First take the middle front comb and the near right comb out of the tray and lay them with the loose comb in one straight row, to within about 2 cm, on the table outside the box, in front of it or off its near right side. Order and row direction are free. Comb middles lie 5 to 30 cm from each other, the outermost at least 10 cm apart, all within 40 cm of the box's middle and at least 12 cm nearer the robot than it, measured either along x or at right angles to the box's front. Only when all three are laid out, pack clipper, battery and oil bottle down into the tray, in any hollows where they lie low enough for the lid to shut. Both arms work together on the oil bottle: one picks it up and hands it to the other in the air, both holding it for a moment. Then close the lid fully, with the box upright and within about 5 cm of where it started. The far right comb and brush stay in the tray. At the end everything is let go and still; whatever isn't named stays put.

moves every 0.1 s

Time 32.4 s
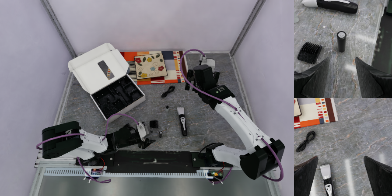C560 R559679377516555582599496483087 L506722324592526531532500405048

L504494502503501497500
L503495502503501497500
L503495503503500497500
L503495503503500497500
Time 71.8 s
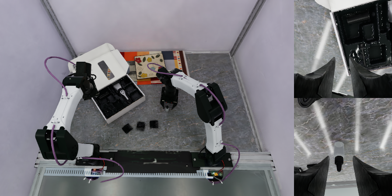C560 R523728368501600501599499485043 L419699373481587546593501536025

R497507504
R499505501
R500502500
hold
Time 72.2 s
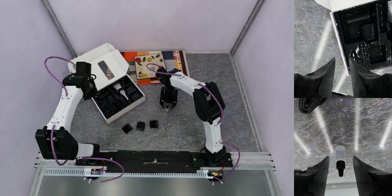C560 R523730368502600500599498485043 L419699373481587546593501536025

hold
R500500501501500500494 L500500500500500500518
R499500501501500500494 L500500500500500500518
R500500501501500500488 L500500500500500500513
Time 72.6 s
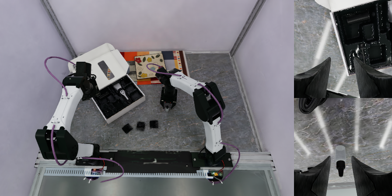C560 R523730368502600500599498485037 L419699373481587546593501536043

R500500501500500500488
R500500501500500500488
R500500501501500500488
R500500500501500500488
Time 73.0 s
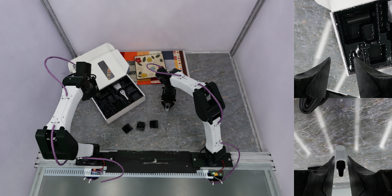C560 R523730368502600500599498485020 L419699373481587546593501536043

R500500500500500500488
R500500500500500500490
R500500500500500500492
R500500500500500500492
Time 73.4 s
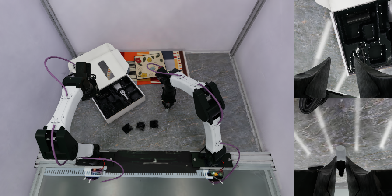C560 R523730368502600500599498485015 L419699373481587546593501536043

R500500500500500500495
R500500500500500500504
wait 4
R500496501502500501500
R500492501
R500481501505500503500
R499470501508500505500
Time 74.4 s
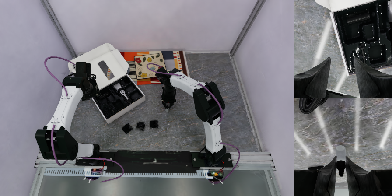C560 R523729368502600500599499485015 L419699373481587546593501536043

R496464501513500509500
R494460500517500512500
R491462499520500514500
R486465501522500516500
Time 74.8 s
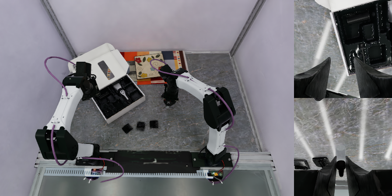C560 R523719368493599514599509486015 L419699373481587546593501536043

R482469502523500518500
R479471504524500519500
R478472506525500520500
R477473509526500520500
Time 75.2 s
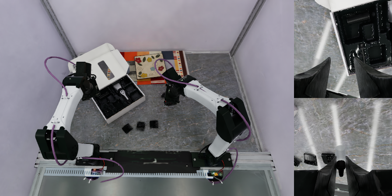C560 R520712366480592533596525489015 L419699373481587546593501536043

R476474510526500520500 L511498498500500496500
R476474510527500521500 L522495497501500491500
R477475511526501520500 L535492494502499486500
R478475512525501519500 L547489492503500482500
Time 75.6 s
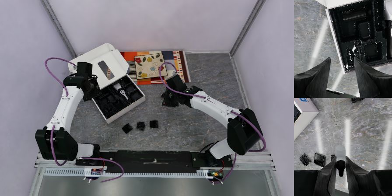C560 R516709365466581548592540497015 L424699372485587546593496538043

R480475514523502517500 L549487492504500481500
R481476515523502517500 L550486491503499480500
R483477513523502516500 L551487491503498479500
R484477512523502516500 L549488491502498480500
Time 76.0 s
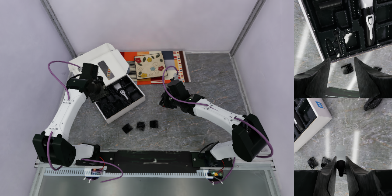C560 R513708365458569559587550503015 L437696370499587550591479537043

R484474512523502516500 L551487491502498479500
R484472512524502517500 L551488491502498479500
R485472512523503517500 L549489492502498479500
R485471511524503518500 L550489493502498479500
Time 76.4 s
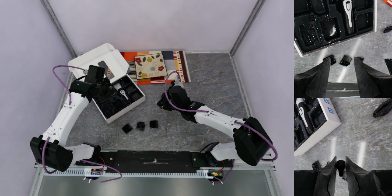C560 R510707365452556567582557511015 L451693366513585552585464538043

R485470511524503519500 L551488495503498478500
R486468510524502518500 L550487496504498479500
R486466510524502519500 L552486496504498478500
R486464510525502519500 L552484497504498477500
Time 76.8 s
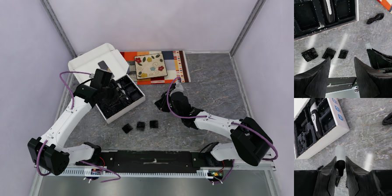C560 R507706365447543574576562519015 L462691364525581553579451538043

R487466508524502519500 L551484498505498478500
R488470507523502517500 L552487500505498478500
R490472506522503517500 L554489503505498478500
R491471505521503516500 L553490505505497478500
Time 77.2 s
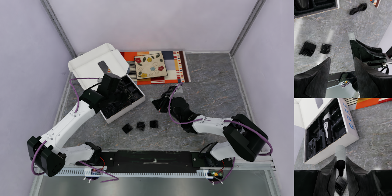C560 R504704366444525579569567528015 L477690361538574555568437537043

R494471505519502514500 L546497511504497482500
R497471504516502511500 L537503516504498487500
R499472503514502509500 L528508519503498491500
R501477501511502507500 L523510518503499494500
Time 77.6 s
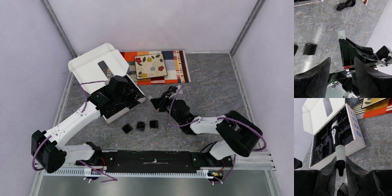C560 R502700367443512581563570534015 L488692363546568557559428538043

R501484500509501505500 L520508514503499495500
R502489499508501504500 L519505512503500495500
R502490499507501503500 L516503509503500496500
R502490498507501503500 L513505508502501497500
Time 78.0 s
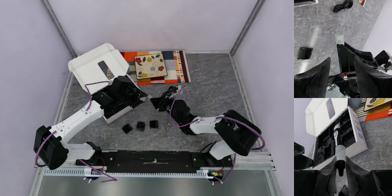C560 R501699367443509581562570536015 L491693366548566558556426538043

R502489499507501503500 L512506507502501498500
R502489498507501503500 L512508508
R502490498507501503500 L511509508
R502491498507501503500 L510507506
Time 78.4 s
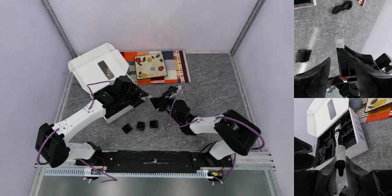C560 R501698367443507582561570536015 L492695368548566558556426537043

R502491498507501503500 L509505504
R503491498506501503500 L508503503
R503490498506501502500 L507502502
R503489498506501502500 L507503502
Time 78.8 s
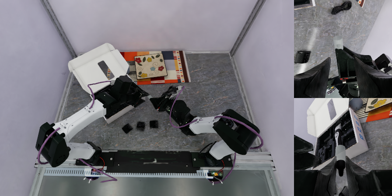C560 R501699367443507582561570537015 L493695368548565559556426537043

R503489498506501502500 L507504501
R503490498506501502500 L507504501
R503489498506501503500 L507504501
R503489498506501503500 L507503502
R503489498506501503500 L507503502
R503490498506501502500 L506503502
R503490498506501502500 L505502501
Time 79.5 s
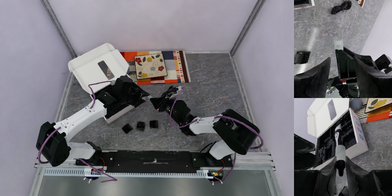C560 R501699367443507582561570537015 L493695368548565559555425537043

R502490499505501502500 L504502501
R501489499505501503500 L504502501
R501489499505501503500 L504502501
R501489499505501503500 L504502501
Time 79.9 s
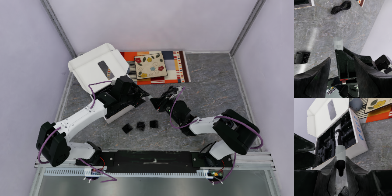C560 R501699367443506582561570537015 L493695368548565559555425537043

R501490499505501503500 L504502501
R502490499504501502500 L504502501
R502491499504500502500 L504502501
R502492499504500502500 L503502500
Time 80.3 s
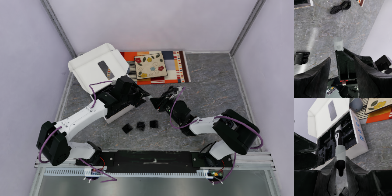C560 R501698367443506582561570537015 L494696368549565559555425536043

R501491499504500502500
R501491499504500502500
R501491499504500502500
R502491499504500502500
R502491499504500502500
R501496499502500501500 L503507503498500501500
R500500500500500500500 L506514506496500503500
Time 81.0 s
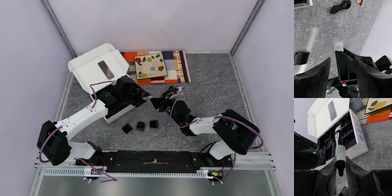C560 R501698367443505582561570538015 L494696368549564559555425536043

L505513506497500503500
L507510508497500502500
L508501510499500501500
L509499511
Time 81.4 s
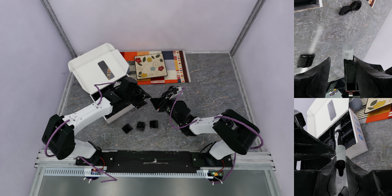C560 R502699367443506582561570537015 L495704369546570555559430541043

R500498500 L510498512500500500500
R500497500 L509496510500501500500
R499496500 L509494510
R499496500 L508492509
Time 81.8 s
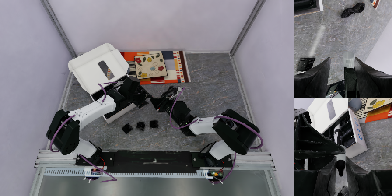C560 R502699367443507582562569537015 L497708371544573553560432543043

R499496500 L507492508501501499500
R499496500 L508492508501501500500
R499496500 L507492508
R499496500 L506490507
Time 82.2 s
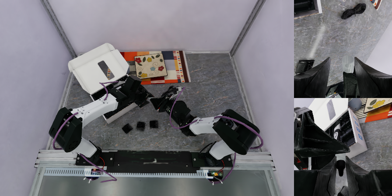C560 R502699367443507582562569537015 L498709373544573552561433543043

R500496500 L504489505
R500496500 L504488504
R499496500 L504488504
R500496500 L503489504
R499496500 L503489504
R499496500 L503489504
R500496500 L503489504
R500496500 L503489504
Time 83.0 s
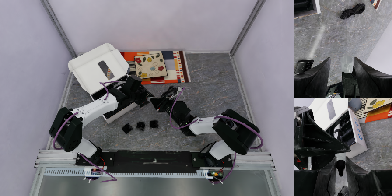C560 R502699367443507582562569537015 L499708373544573553560433543043

R500496500 L502490504
R499496500 L501495501
R500496500
R500497500 L498503498
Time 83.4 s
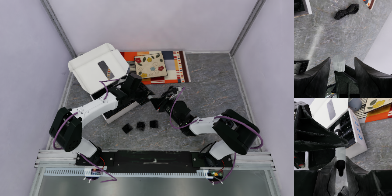C560 R502699367443507582562569537015 L500705374545571554559431541043

R500497500 L498503498
R500497500 L498503498
R500497500 L498503498
R500498500 L498503498
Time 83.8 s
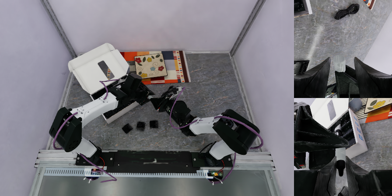C560 R502699367443506582561570537015 L500705374545571554559431541043

R500498500 L498503498
R500498500 L499502499
R500498500
R500498500
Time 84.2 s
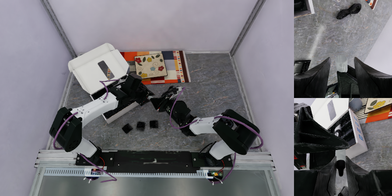C560 R502699367443506582561570537015 L499706374545572553560432542043

hold
hold
hold
hold
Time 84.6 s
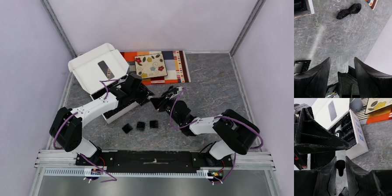C560 R502698367443505582561570538015 L499706374545572553560432542043

hold
L500500500500500500494
L499500500500500500494
L500500500500500499488
L500500500500500500488
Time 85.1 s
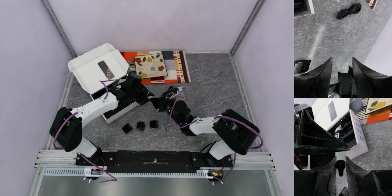C560 R502698367443505582561570538015 L499706374545572553561432542032

L500500500500500500488
L500500500500500499488
L500500500500500499488
L500500500500500499488
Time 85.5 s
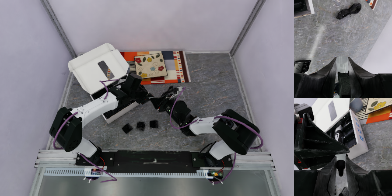C560 R502698367443505582561570538015 L499706374545572553561432541019

L500500500500500500489
L500500500500500500494
L500500500500500500494
L500500500500500500494
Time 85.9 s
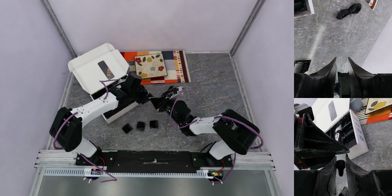C560 R502698367443505582561570538015 L499706374545572553561432541019

L499500500500500500504
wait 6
R501500499500500500526
R502500498500500500526
R506500492500499500521
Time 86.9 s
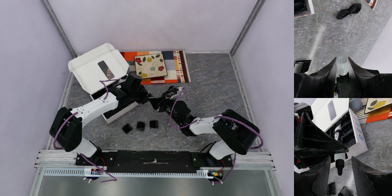C560 R502699367443506582561570537039 L499706374545572553561432541019

R509498486
R515496478501498502500 L499500501
R518494473502498503500 L498500502499499499500
R526491478502498500500 L496500506499498499500
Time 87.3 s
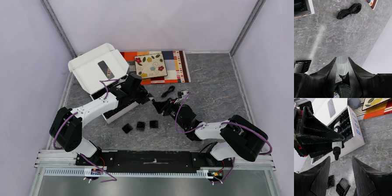C560 R508699361443505582561570538040 L499706374545572553561432541019

R533487486502498497500 L494500509500497499500
R531487494501498496500 L493500510500496500500
R531496496499498487500 L481497507500497500500
R526513493496496478500 L469494503
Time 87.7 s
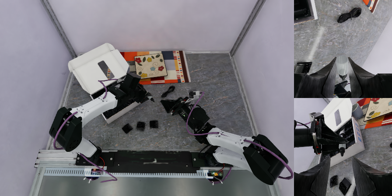C560 R518689358443498582559568543040 L496706376543572554560433543019

R519522492494496476500 L467493501
R517517494495496476500 L461493497498500503500
R515512496496496477500 L460497493497501506500
R517508497497496477500 L455502493495502509500
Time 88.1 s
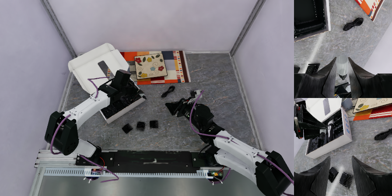C560 R523692356442511581570557542040 L484704378539574555561435545019

R514505497498497482500 L462502493495502508500
R514504496499497482500 L462500494495502509500
R515504495499497481500 L462498496496503510500
R519501496499497480500 L457495499496502511500
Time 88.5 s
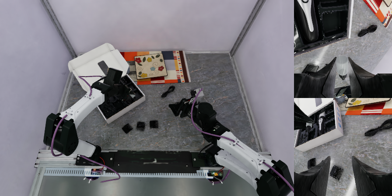C560 R527693355443519580576548543040 L473707378531580551566443549019

R516497498500497484500 L464495500497501509500
R517498497500497484500 L464497498496502510500
R517500495499497483500 L462500497496502511500
R519499494500497481500 L454502500495501513500
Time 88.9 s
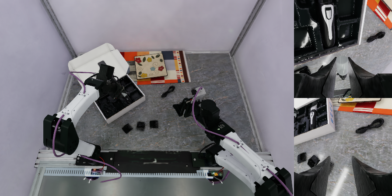C560 R532693355445527579582536545040 L460706380523585548572452551019

R516495496500497484500 L461503500495500511500
R515496496500497485500 L461505500494501512500
R515498496500497485500 L460507499494501513500
R516498495500497485500 L453507501493500514500
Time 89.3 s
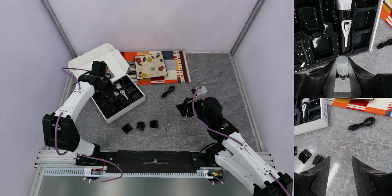C560 R536692354448534578585525546040 L448706381514588545576461552019

R513496496500498488500 L459506501494500512500
R510494497500498490500 L459506501494500513500
R507495498500498493500 L458506500494501513500
R507495499500499494500 L452506501493500514500
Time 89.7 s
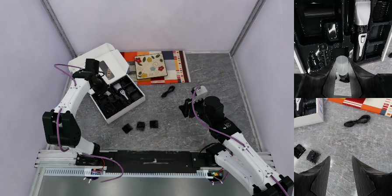C560 R539692353449538577586518548040 L436707382504591541579472554019

R506495499500499495500 L459505500494499512500
R504493500501499496500 L467512501492500511500
R503492500 L475517500491501509500
R502492501 L477520502490501507500
